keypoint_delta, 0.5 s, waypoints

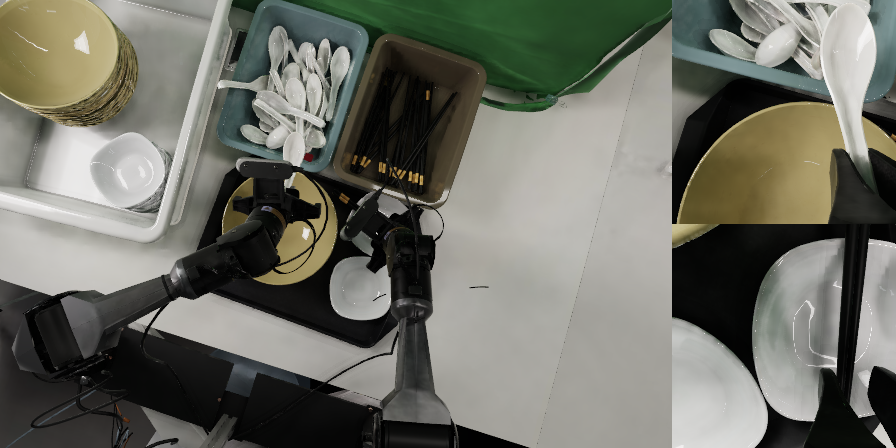R 101 904 47, -3 98 17, 61 -12 79, 27. L -88 812 117, 12 87 47, 99 -7 -11, 13. Camera 966, 0 100 7, 100 0 0

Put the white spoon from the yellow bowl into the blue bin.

R387471393559500533559472535 L496504641524485510537481524
